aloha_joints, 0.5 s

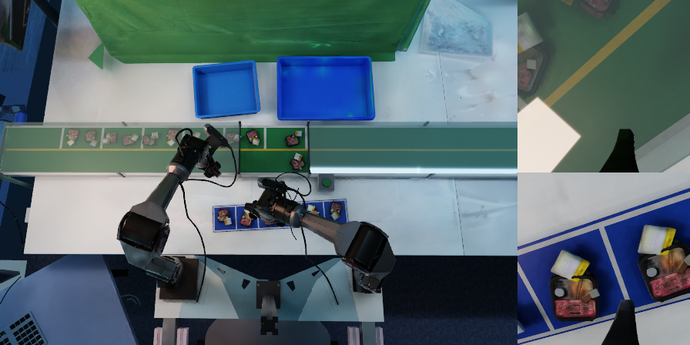R joints 61 103 -70 0 60 75, 163 0 72, -2 1 -100, -24 -97 0, 57. L joints -20 99 -67 4 59 21, 321 202 90, 8 3 -100, -67 -74 -8, 56. Camera 13 2 1231, 24 3 -97, 2 -100 -2
[-0.344, 1.723, -1.175, 0.068, 1.025, 0.369, 0.56, 1.066, 1.797, -1.217, 0.008, 1.043, 1.315, 0.57]

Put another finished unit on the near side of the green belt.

[-0.262, 1.814, -1.320, 0.035, 1.082, 0.683, 0.61, 1.183, 1.973, -1.444, -0.010, 1.115, 1.434, 0.57]
